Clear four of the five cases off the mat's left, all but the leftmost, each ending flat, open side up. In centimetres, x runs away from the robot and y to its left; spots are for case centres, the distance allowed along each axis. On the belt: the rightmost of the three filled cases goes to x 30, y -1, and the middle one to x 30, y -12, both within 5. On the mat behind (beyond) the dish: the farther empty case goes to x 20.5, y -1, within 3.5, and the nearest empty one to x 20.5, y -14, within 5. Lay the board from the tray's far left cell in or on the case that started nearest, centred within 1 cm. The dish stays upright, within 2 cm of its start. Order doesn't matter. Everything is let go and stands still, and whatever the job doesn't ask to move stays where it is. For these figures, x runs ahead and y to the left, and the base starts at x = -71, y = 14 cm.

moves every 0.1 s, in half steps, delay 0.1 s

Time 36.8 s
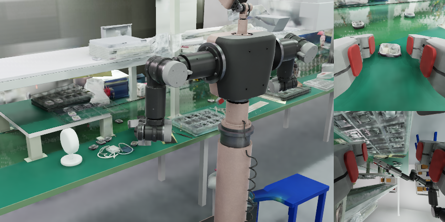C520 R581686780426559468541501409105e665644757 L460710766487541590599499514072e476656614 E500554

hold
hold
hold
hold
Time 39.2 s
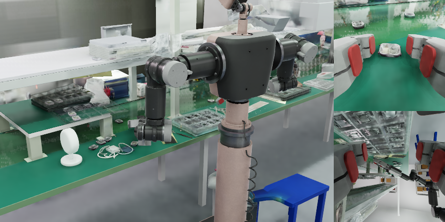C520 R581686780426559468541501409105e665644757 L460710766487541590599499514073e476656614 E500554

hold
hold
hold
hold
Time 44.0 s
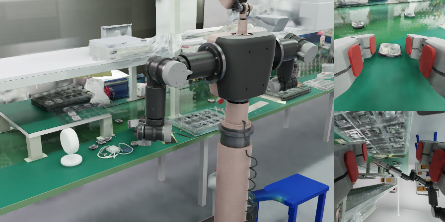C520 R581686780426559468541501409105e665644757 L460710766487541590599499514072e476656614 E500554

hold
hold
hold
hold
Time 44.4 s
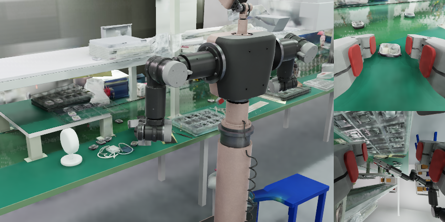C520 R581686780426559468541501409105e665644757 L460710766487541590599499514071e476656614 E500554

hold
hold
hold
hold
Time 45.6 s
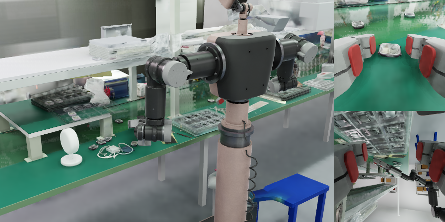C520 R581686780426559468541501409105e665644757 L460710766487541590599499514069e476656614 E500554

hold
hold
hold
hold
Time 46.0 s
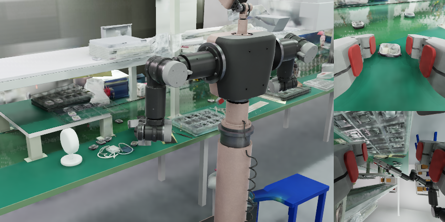C520 R581686780426559468541501409105e665644757 L460710766487541590599499514069e476656614 E500554

hold
hold
hold
hold
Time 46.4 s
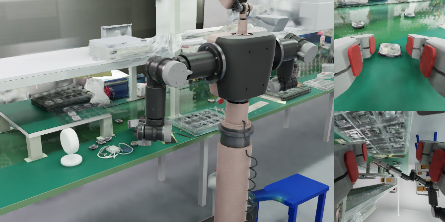C520 R581686780426559468541501409105e665644757 L460710766487541590599499514069e476656614 E500554

hold
hold
hold
hold
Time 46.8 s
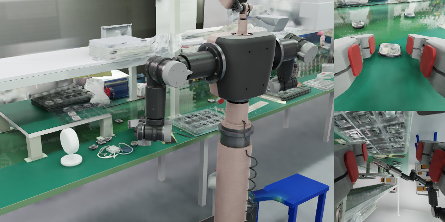C520 R581686780426559468541501409105e665644757 L460710766487541590599499514069e476656614 E500554

hold
hold
hold
hold
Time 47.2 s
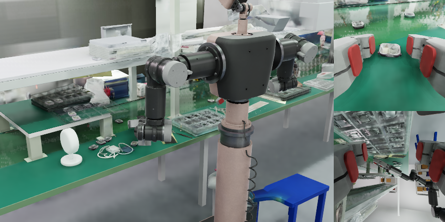C520 R581686780426559468541501409105e665644757 L460710766487541590599499514069e476656614 E500554

hold
hold
hold
hold
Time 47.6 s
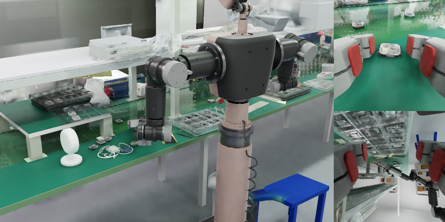C520 R581686780426559468541501409105e665644757 L460710766487541590599499514070e476656614 E500554

hold
hold
hold
hold
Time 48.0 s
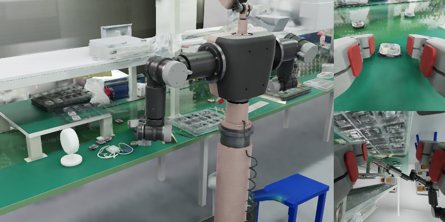C520 R581686780426559468541501409105e665644757 L460710766487541590599499514071e476656614 E500554

hold
hold
hold
hold
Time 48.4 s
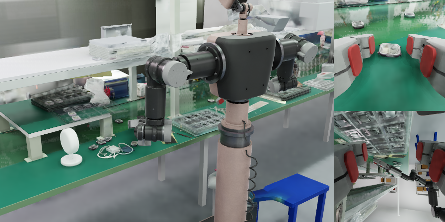C520 R581686780426559468541501409105e665644757 L460710766487541590599499514071e476656614 E500554

hold
hold
L499476492500498500491
L497452483500496500489
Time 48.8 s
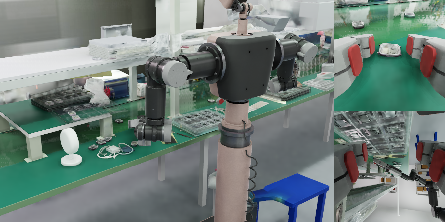C520 R581686780426559468541501409105e665644757 L459708766485541590599499516062e475656613 E500554

L487466459500480503500
L465480438504462505505
L460496428506454502500
L452504426506450502500
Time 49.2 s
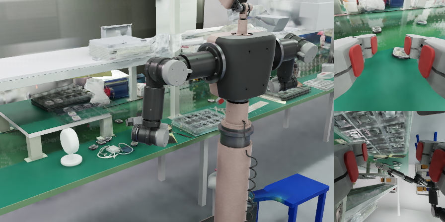C520 R581686780426559468541501409105e665644757 L452702755463538585592501539060e477657610 E500554

L450506425505448503500
L450508425505448503505
L452510429505450503500
L449508430507448505500
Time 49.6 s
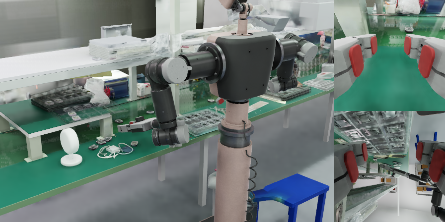C520 R581686780426559468541501409105e665644758 L440704738431533564569502572060e495659615 E500554

L455506439507452505500
L457504443505456503505
L469502458503468502500
L477502474502478501500
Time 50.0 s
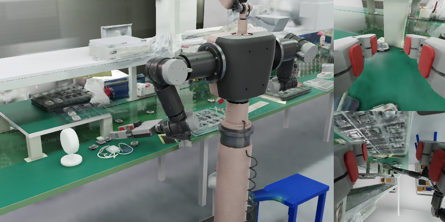C520 R581686780426559468541501409105e665644758 L431705725413529540542501591062e504656628 E500554

L486500488502490501500
hold
hold
hold
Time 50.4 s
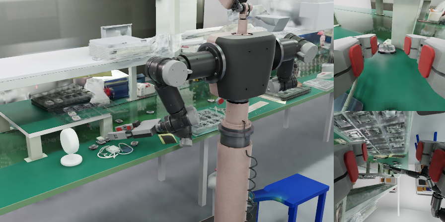C520 R581686780426559468541501409105e665644758 L429704724411528537538500592063e505653633 E500554

hold
hold
hold
hold
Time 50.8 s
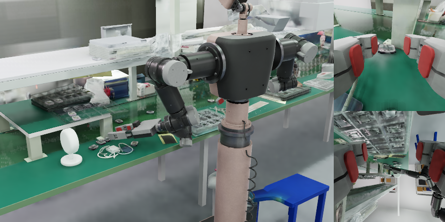C520 R581686780426559468541501409105e665644758 L429704724411528537538500592063e505653633 E500554

hold
hold
hold
L500502500500500500505
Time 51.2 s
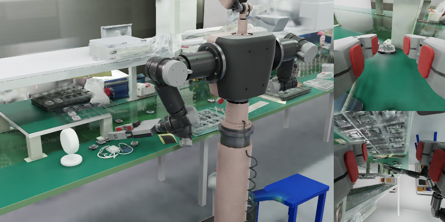C520 R581686780426559468541501409105e665644758 L429704724411528537538500592063e505653633 E500554

L500500500
hold
hold
hold
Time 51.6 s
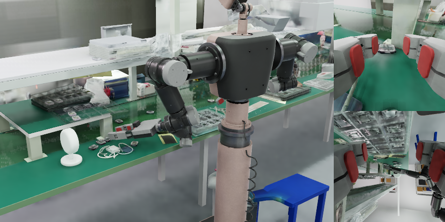C520 R581686780426559468541501409105e665644758 L429704724411528537538500592063e505653633 E500554

hold
hold
hold
hold
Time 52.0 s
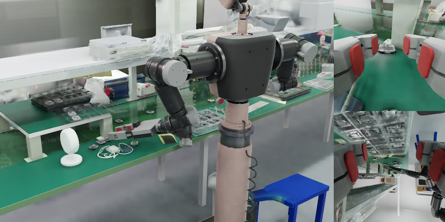C520 R581686780426559468541501409105e665644758 L429704724411528537538499592061e505653633 E500554

hold
hold
hold
hold
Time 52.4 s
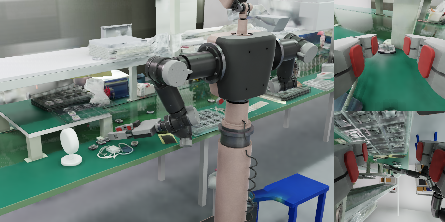C520 R581686780426559468541501409105e665644758 L429704724411528537538500592059e505653633 E500554

hold
hold
hold
hold
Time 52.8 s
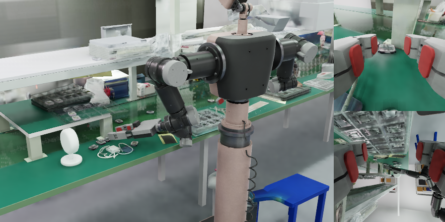C520 R581686780426559468541501409105e665644758 L429704724411528537538500592059e505653633 E500554

hold
hold
hold
hold
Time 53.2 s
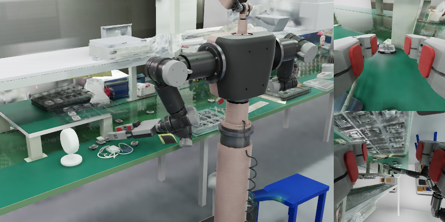C520 R581686780426559468541501409105e665644758 L429704724411528537538500592060e505653633 E500554

hold
hold
hold
hold
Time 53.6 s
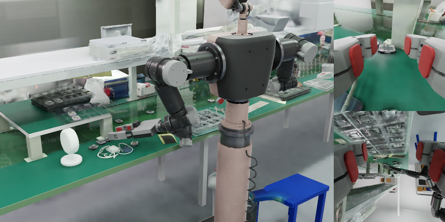C520 R581686780426559468541501409105e665644758 L429704724411528537538500592061e505653633 E500554

hold
hold
hold
hold
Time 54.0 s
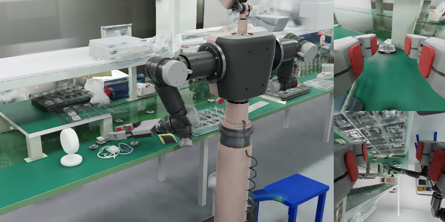C520 R581686780426559468541501409105e665644758 L429704724411528537538500592063e505653633 E500554

hold
hold
hold
hold
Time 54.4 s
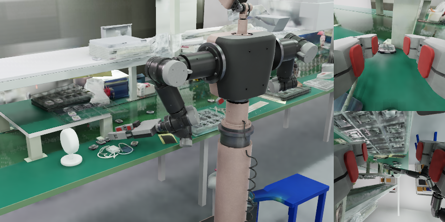C520 R581686780426559468541501409105e665644758 L429704724411528537538500592063e505653633 E500554

hold
hold
hold
hold
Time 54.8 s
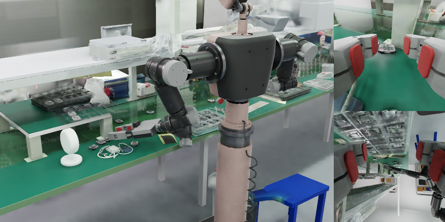C520 R581686780426559468541501409105e665644758 L429704724411528537538500592059e505653633 E500554

hold
hold
hold
hold
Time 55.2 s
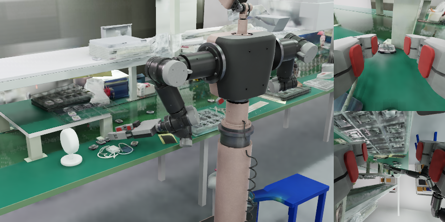C520 R581686780426559468541501409105e665644758 L429704724411528537538500592059e505653633 E500554

hold
hold
hold
hold
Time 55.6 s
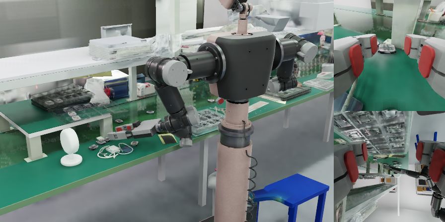C520 R581686780426559468541501409105e665644758 L429705724411528537538500592061e505653633 E500554

hold
hold
hold
hold
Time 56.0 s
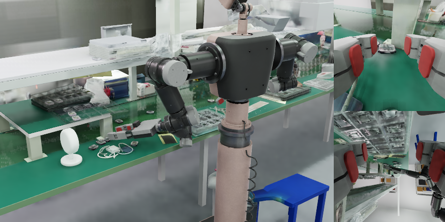C520 R581686780426559468541501409105e665644758 L429705724411528537538500592062e505653633 E500554

hold
hold
hold
hold
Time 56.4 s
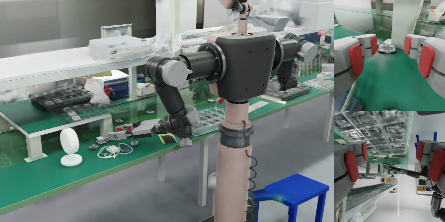C520 R581686780426559468541501409105e665644758 L429705724411528537538500592063e505653633 E500554

hold
hold
hold
hold
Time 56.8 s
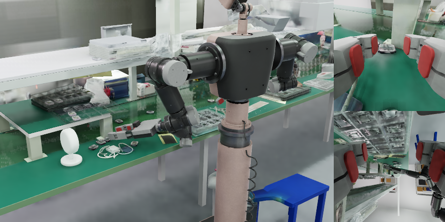C520 R581686780426559468541501409105e665644758 L429705724411528537538500592063e505653633 E500554

hold
hold
hold
hold
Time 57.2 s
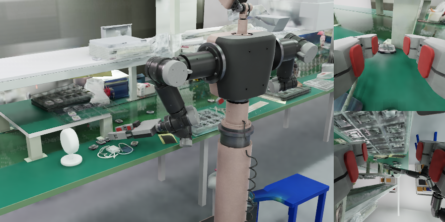C520 R581686780426559468541501409105e665644758 L429705724411528537538500592063e505653633 E500554

hold
hold
L494506498
L490512497
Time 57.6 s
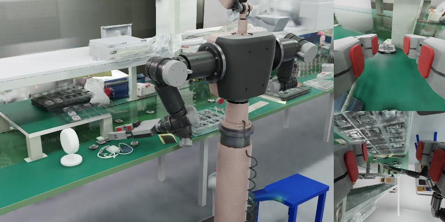C520 R581686780426559468541501409105e665644758 L429705724411528537538500592062e504653633 E500554

L487514498
L485512497
L490514497
L496518499
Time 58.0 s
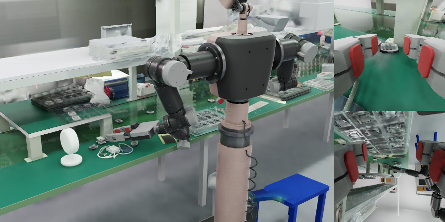C520 R581686780426559468541501409105e665644758 L426708723411528537538500592059e502653634 E500554

L494514501
L490512503
L487506505e478496514
L485502504e479498509
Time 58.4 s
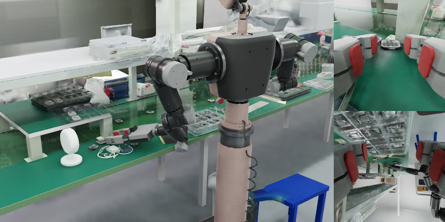C520 R581686780426559468541501409105e665644758 L424711723411528536537500593059e500652636 E500554

L487498508
L488500504
L493500500500500500481
L496502495500500500483
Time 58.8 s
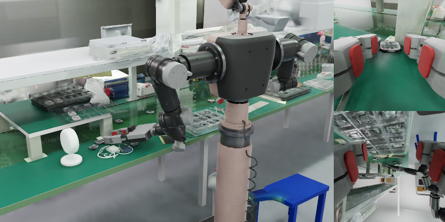C520 R581686780426559468541501409105e665644758 L422710724411528537538500592046e498652637 E500554

L498502496500500500508
hold
hold
hold
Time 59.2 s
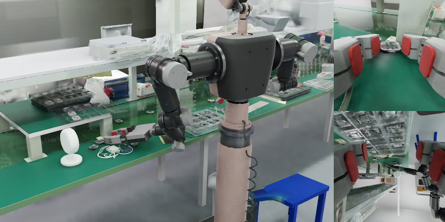C520 R581686780426559468541501409105e665644758 L421710724411528537538500592044e498653635 E500554

L512476494
L525452489
L519472491
L505496496
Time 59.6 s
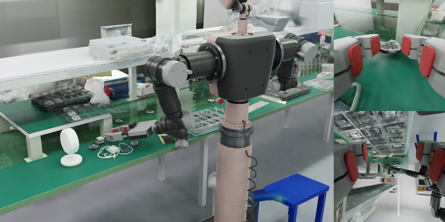C520 R581686780426559468541501409105e665644758 L425705723411528537538500592044e500655631 E500554

hold
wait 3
L518498516498508499500
L537494531498518499500
L558492546498528499500
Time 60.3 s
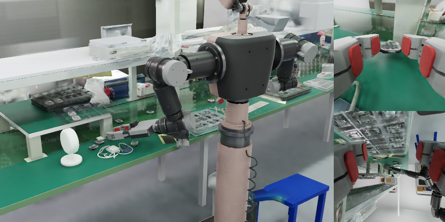C520 R581686780426559468541501409105e665644758 L428704726414529542544500590044e500656628 E500554

L573490559498536499500
L586488573500542497500
L592486585498548496500
L571492600497546498500
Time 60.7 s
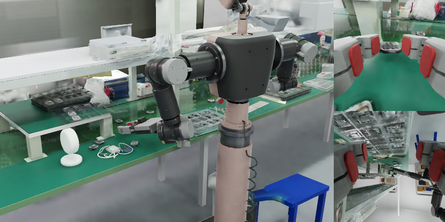C520 R581686780426559468541501409105e665644758 L446701742432531566570500571044e495658621 E500554

L553498616498544499500
L519506622498536499500
L494510626500528500500e447470570
L482512608500522500500e456462575
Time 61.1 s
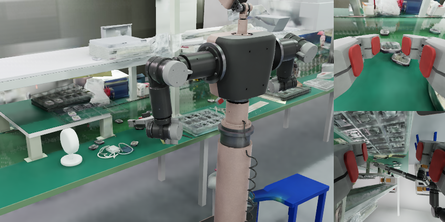C520 R581686780426559467541501409105e665644758 L453704767454533582587500549044e484655626 E500554

L483518589500518500500
L484522557500510500500
L487528528
L496518512
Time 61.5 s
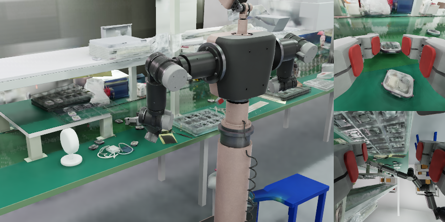C520 R581686780426559467541501409105e665644758 L450710780461534586591499542044e477648639 E500554

L499510504
L499504502500500500531
L502500501500500500531
L501502498500500500509
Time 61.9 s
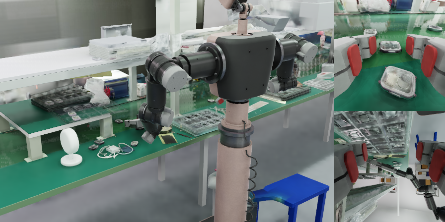C520 R581686780426559467541501409105e665644758 L450711781461533586591500542074e477645643 E500554

hold
hold
hold
hold
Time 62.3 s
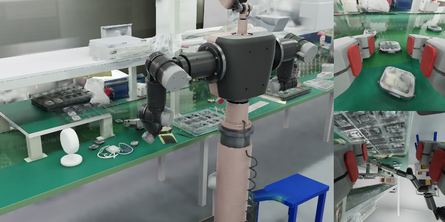C520 R581686780426559467541501409105e665644758 L450711781461533586591500542072e478645643 E500554

hold
hold
hold
hold
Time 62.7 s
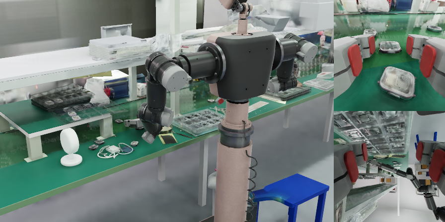C520 R581686780426559467541501409105e665644758 L450711781461533586591500542073e478645643 E500554

hold
hold
hold
hold
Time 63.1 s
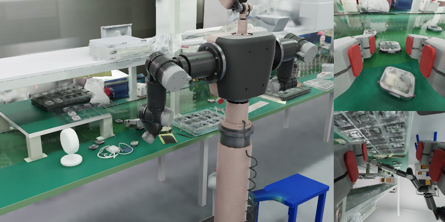C520 R581686780426559467541501409105e665644758 L450711781461533586591500542073e478645643 E500554

hold
hold
hold
hold
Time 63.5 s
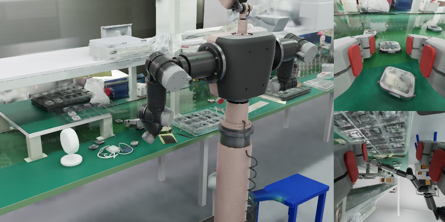C520 R581686780426559467541501409105e665644758 L450711781461533586591500542073e478645643 E500554

hold
hold
hold
hold
